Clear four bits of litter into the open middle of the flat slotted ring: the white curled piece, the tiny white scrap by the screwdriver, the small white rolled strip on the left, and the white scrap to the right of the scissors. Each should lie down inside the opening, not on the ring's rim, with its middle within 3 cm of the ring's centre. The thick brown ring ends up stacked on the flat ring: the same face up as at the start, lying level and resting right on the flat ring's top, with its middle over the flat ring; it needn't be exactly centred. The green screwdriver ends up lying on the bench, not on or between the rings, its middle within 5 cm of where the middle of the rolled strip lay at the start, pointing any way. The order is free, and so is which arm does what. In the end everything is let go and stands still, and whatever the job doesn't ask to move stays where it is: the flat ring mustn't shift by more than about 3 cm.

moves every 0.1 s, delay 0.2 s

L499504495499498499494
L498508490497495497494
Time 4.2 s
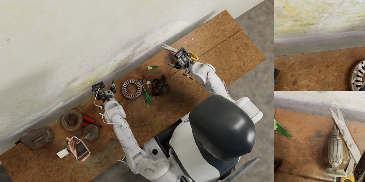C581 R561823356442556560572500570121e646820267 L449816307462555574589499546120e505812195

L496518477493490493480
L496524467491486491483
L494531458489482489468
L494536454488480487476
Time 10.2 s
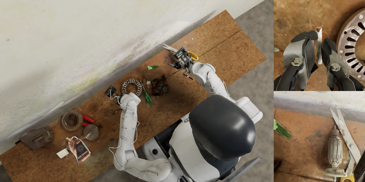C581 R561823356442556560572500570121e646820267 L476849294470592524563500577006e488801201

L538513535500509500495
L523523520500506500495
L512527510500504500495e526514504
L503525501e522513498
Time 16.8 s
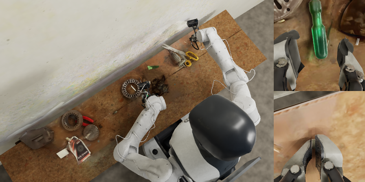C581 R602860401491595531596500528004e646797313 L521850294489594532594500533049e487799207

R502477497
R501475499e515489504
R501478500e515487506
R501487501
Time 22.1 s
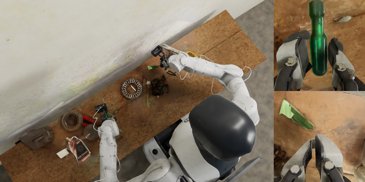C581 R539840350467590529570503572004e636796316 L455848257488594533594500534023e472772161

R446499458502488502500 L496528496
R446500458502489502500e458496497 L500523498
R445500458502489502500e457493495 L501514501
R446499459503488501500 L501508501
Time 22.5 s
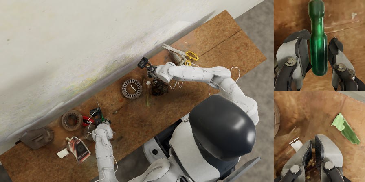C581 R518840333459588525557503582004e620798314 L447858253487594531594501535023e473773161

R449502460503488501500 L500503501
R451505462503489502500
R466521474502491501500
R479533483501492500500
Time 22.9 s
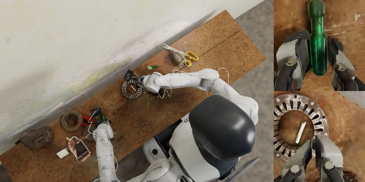C581 R496840316453586521543502590004e604796310 L447861253487594531593501536023e473775161

R494540493500495499500
R499538496500497500500
R502528498
R502518497500499499500
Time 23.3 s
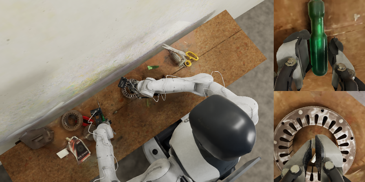C581 R488852311449584518534501594004e598798304 L447861253487594532594501535023e473775161

R499507498
R499503499
hold
hold
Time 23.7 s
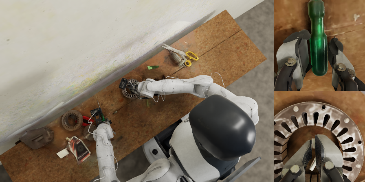C581 R489858311450585517534501594004e599800302 L447861253487594532594501535023e473775161

hold
hold
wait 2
R500500500500499500514 L500500500500499500518
R500500500500499500512 L500499500500499500518
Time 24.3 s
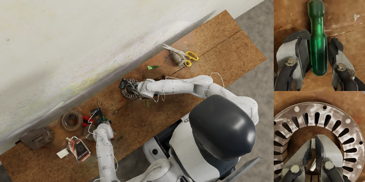C581 R489858310450585517533500594004e598800302 L447861253487594532594501535023e473775161

R501500501500500500508 L500499500500500500515
R501499501
R500493501 L500492500
R500487501 L500485500
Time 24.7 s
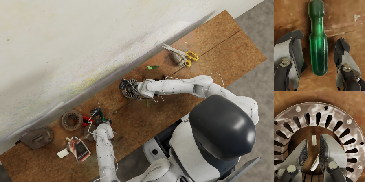C581 R489858310450585517532500595015e598800302 L447861253487594532593501536039e473774161

R501473503 L502470501500502500500
R503462504 L505458503500503500500
R515460513501502502500 L522464512500506501500
R527465520501503502500 L540476519499508500500
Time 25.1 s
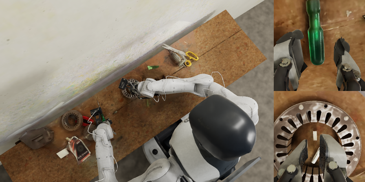C581 R489852310450585517532500595015e600799305 L449853253489594531594500534039e472772160

R543478530501505501506 L558489525499509499500
R550484533501505502506 L563496528499510500500
R555490535501506502508 L568499529499511499500
R555491535501506502505 L567499529499510499500
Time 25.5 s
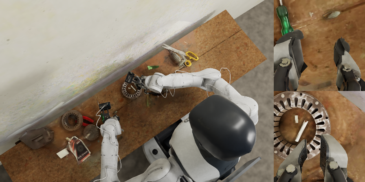C581 R502840319449584520537500593018e611797312 L465845261491595531597502525039e472774164

R555490534501505502506 L567498529499510499500
R556490535501505502500 L568498529499510498500
R556490534501506502506 L567498529499510499495
R556490534501506502505 L567499528498510499495e506512554
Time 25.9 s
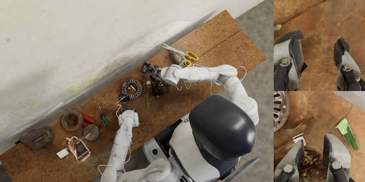C581 R524836333449582525543500590026e633795317 L491845272495595530599501511039e474785178

R556490534501505502506 L567499528498511499495e507506557
R556490536501506501500 L563499528499511500500
R552491533501506501506 L558504525499509500500
R548491530501505501500e539481488 L552510521498508500500e517501547
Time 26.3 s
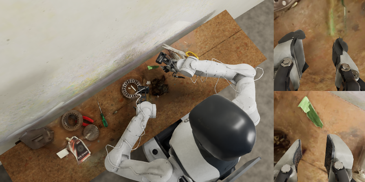C581 R546832346448580529550501587032e655790316 L518845284501596528600500497035e478791199

R540494523501503500500e531484489 L536518514498506500500e511496533
R532495519501503500500 L520522510499505501500
R521497512 L510520503499503501500
R514497508501502500500 L506514501
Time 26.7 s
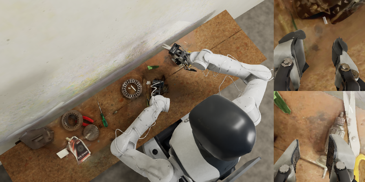C581 R563829358449579533555501584037e669782313 L536850292504596527599500487034e484792215

R506498503 L502507500e496492506
R503499501 L501503499e494491506
L497500500
L498500499
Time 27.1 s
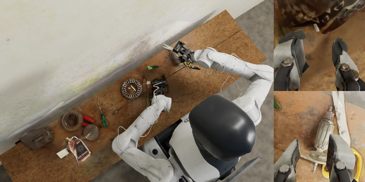C581 R568829360449579535556500583037e673779311 L539855293505596526599500485034e485792217

hold
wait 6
L500503502500500500487
L500505504500500500487
L501505504500500500492
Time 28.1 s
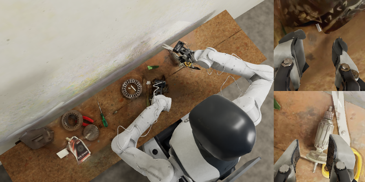C581 R568828360449579535556500583037e673779311 L539855293504596526599500485034e485791218

L502506504e497492509
L502506504e497490510
L498504506
L500505505
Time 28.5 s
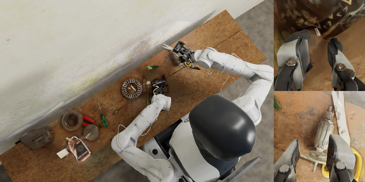C581 R568828360449579535556500583037e673779311 L539857294504597526599500485022e485790219

L502506505
L502505504e500495507
L502505502e499494507
L499505503
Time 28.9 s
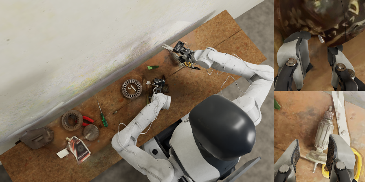C581 R568828360449579535556500583037e673779311 L539859296504597526599500485022e485789221

L500505501
L501504501
L502505500
L502505500
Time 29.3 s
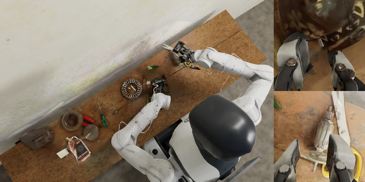C581 R568828360449579535556500583037e673779311 L538861297503597526599501485022e484788222

L502504500
L500500500
L500500500
hold
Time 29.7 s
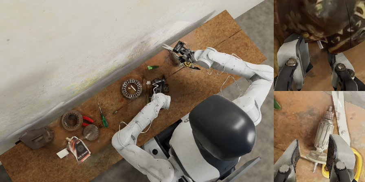C581 R568828360449579535556500583037e673779311 L539862297504596526599500485022e485788222

hold
L501501501
L502501502
L501501501500500500495
L501501500500500500495
L501501500499500500495
L500501500499500500495
L500501500500500500495
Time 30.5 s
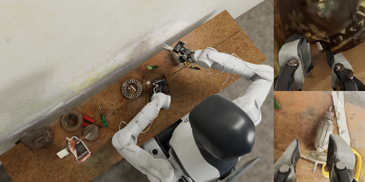C581 R568828360449579535556500583037e673779311 L539862297504596526599500485017e485789223

L500501500500500500495
L500501500500500500495
L500501500500500500495
L500501500500500500495
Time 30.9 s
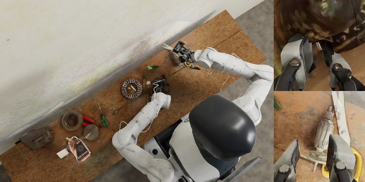C581 R568828360449579535556500583037e673779311 L539862297504597526599500485011e485789223

L500500500500500500495
L500500500500500500495
hold
hold
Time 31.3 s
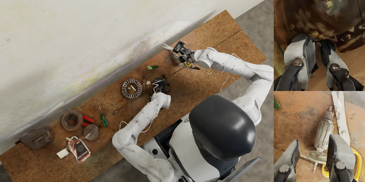C581 R568828360449579535556500583037e673779311 L539862297504597526599500485004e485788223

hold
L500497497500500500508
L500495494
L499487490
L499479489
L499476494e488484501
L499477500e490483505
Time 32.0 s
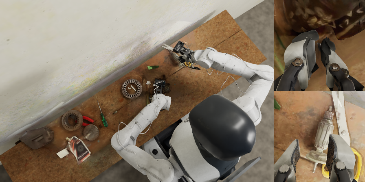C581 R568828360449579535556500583037e673779311 L539859294504597525599500485003e483787222

L498486502
L499495501
hold
hold
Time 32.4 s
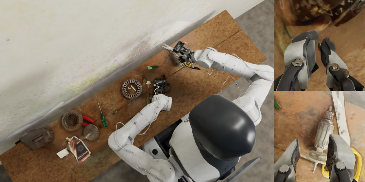C581 R568828360449579535556500583037e673779311 L539852293504597526599500485003e480783223

hold
L497494500500499500500
L494489502501497500500
L484483507502492500500
L475480510502488500500
L460486515504481501500
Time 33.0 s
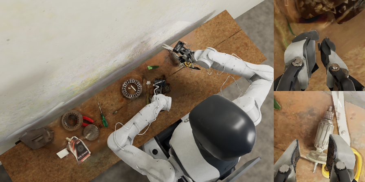C581 R568828360449579535556500583037e673779311 L537849293503597526599500488003e479782222

L450494518505476502500e491494490
L444499519504473502500e494498490
L444499520504473501500
L445500520505474501500
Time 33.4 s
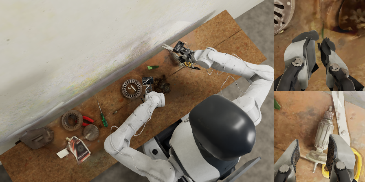C581 R568828360449579535556500583037e673779311 L520845299493595530598502517003e476780219

L445501518505474501500
L456509514504478501500
L473521509502481498500
L488528504501488498500
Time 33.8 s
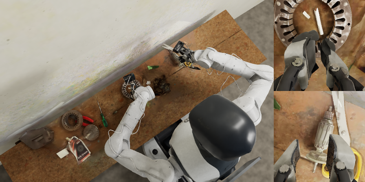C581 R568828360449579535556500583037e673779311 L497845307478592532586502552003e478785216

L495529501501492498500
L499522499500496499500
L501514500
L501506501e509508499
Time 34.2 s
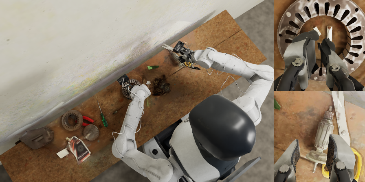C581 R568828360449579535556500583037e673779311 L491855309474592530576500565003e486795214

L501502501e507506499
L502501500
hold
hold
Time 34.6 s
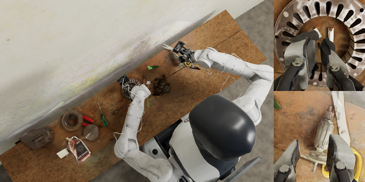C581 R568828360449579535556500583037e673779311 L491857309474592530576500565003e489797214

R495501496499499500500 L501500501500500500514
R490503492499499499500 L501500501500500500512
R476507483498499497505 L500500500500500500508
R465509474497498495505 L500499500
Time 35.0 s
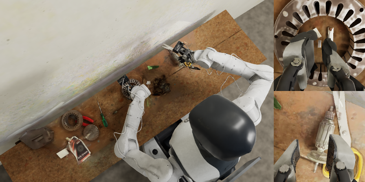C581 R567829359450579534556500583037e671780312 L491857309475592529576500565010e489797214

R453511465495497495506 L499493502e505503501
R448512463495497494500 L497487503e503502502
R444513460495496493505 L492477503
R445513460496496493500 L484470501501499500500
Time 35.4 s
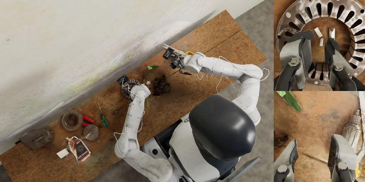C581 R553833349456585529555500584043e657789315 L491855309474592529576501566014e489797213

R446513460496497494505 L466470491502498500507
R446514460495497493500 L456477481502498499507
R455520467496497494500e446496502 L446486470502497499510
R464525474497497495500e458494500 L445491465503497499507
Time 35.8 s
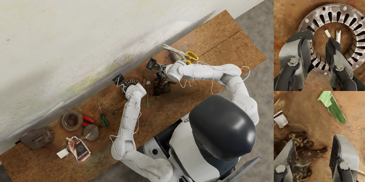C581 R532839332464591522552500586048e633795317 L482845306475592530575499566018e484794210

R479528486499498496500 L442494462503497499510
R486528490499499498500 L442494462502497499507
R495523494 L442494462502496499510
R498516496e494498501 L442493463502497499507
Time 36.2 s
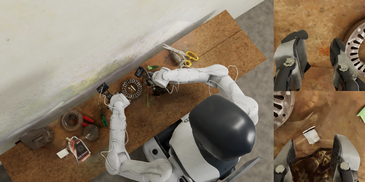C581 R519849323468593517549501587049e617795316 L461842293477592532573495568030e477791194

R498507498e496493505 L441494462502496499510
R500502502 L441494462502496499507
R500500503 L442495462502496499510
L441495461502496499507
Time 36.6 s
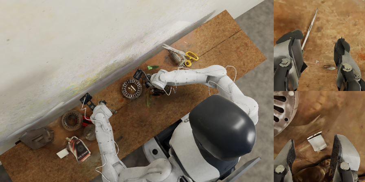C581 R518854321469594516549501587049e616795316 L438839278478591534571491570041e474786181

L441496461502496499507e493483486
Re498493505 L440497461502495499500e492484491
Re498492506 L440498462502495498500
R501500502 L441499463503495497500
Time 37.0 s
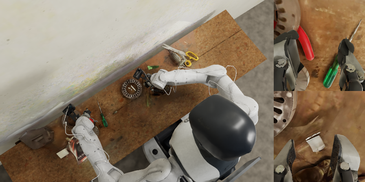C581 R518854322469594517549501587049e616794316 L418838265479591536568487572050e472781174

L444502466504495498500
L449504470504495498500
L463511480502496498500
L474516487501497499500
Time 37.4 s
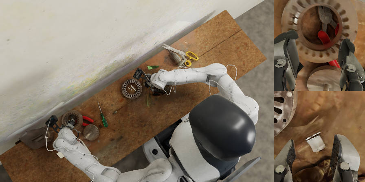C581 R518854322469594517549501587049e615792318 L393838248480590539564482575052e469777177

Re498494504 L486515495
Re498493505 L491511497
R500499502 L496505501
L499502501
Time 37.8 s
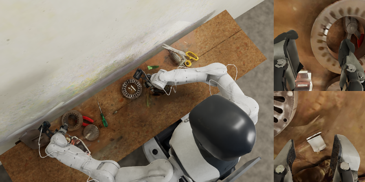C581 R518855321469594516549501587049e615792318 L383844243480590540561480576052e467775185

hold
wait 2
R502502499500500499493
R504504499500500499493
R504504499500500500495
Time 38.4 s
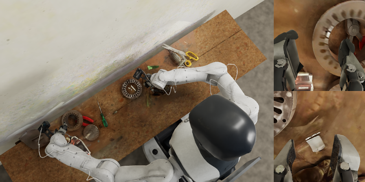C581 R518855322469594517549500587048e615791319 L383844243480590540561480577052e467775187

R504505499
R504505497
R504504498
R504504498
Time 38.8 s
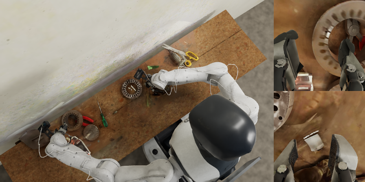C581 R520856322470594517549500587043e616791319 L383845243480590540561480576052e467775187

R504505498
R504504498
R504505498
R504505498
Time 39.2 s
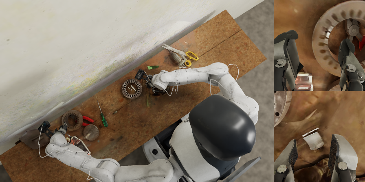C581 R521858321470594517549500587043e618792318 L383845243480590540561480576052e467775187

R504504498
R502505499
R500506500
R500506500
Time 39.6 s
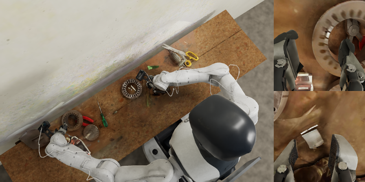C581 R522859320470594517549500587043e619793318 L383845243480590540561480576052e467775187

R500505499
R500504498
R500505498
R499505499
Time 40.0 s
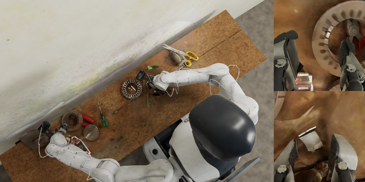C581 R523861321470594517549500587043e619793318 L383845243480590540561480576052e467775187

R499505499
R500500500
R500500500
hold
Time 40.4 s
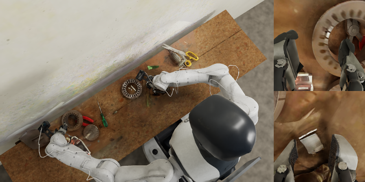C581 R522862321469594517549500587043e619794317 L383845243480590540561480576052e467775187

hold
hold
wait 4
R500500498500500500460
R500501498500500500460
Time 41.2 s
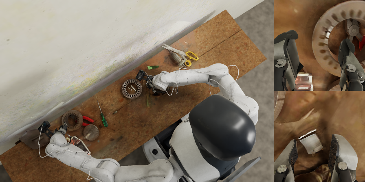C581 R522862321470594517549500587043e619794317 L383845243480590540561480576052e467775187

R501501498500500500470
R501501498500500500477
R501501499500500500477
R501501499500500500477
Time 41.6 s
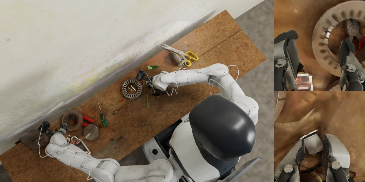C581 R522862321470594517549500587024e619794317 L383845243480590540561480576052e467775187

hold
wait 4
R497496501
R492492503
R489475504
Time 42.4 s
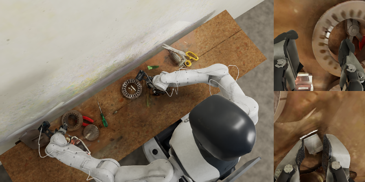C581 R522862321469594517549500587024e618793318 L383845243480590540561480576052e467775187

R488459505501499502490
R474459496503496506490
R463467487504494508490
R451482475504492509490
